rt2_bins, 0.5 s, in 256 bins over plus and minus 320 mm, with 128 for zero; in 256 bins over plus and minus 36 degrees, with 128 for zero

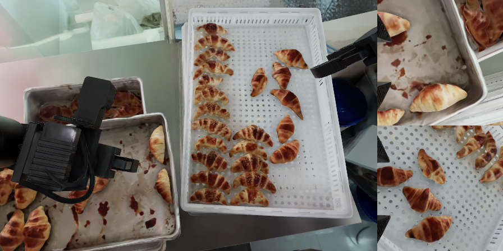R 505 -323 352, 23 34 -91, 55 -82 -17, 63. L 322 173 320, 17 -12 -98, -34 -94 6, 48. Camera 165 36 921, 36 -3 -93, -10 -100 0

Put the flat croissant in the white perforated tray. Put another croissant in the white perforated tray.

0 125 126 130 135 124 141 98 125 146 123 141 132 132 138
